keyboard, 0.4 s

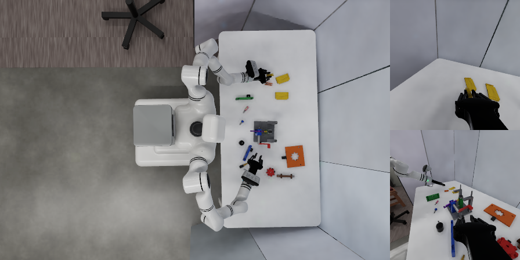R 362 1905 -93, 42 47 78, 88 -1 -47, 22. L 434 1945 379, 85 50 16, 27 -14 -95, 13. Camera 2007, 0 100 3, 100 0 0

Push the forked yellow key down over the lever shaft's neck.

R> x1 L> a23 r41 s87 k22 q8 j11 x13
